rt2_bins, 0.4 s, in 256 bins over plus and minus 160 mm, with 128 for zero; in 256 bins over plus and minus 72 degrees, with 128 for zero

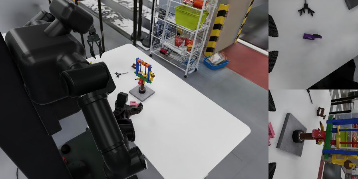R 331 -54 76, 82 48 -31, 51 -86 0, 94. L 365 427 104, -13 -49 -86, -92 38 -7, 28. Camera -163 -689 924, 45 57 -69, 79 -61 1

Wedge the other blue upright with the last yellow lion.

0 128 128 128 128 128 128 0 112 186 112 151 125 118 178
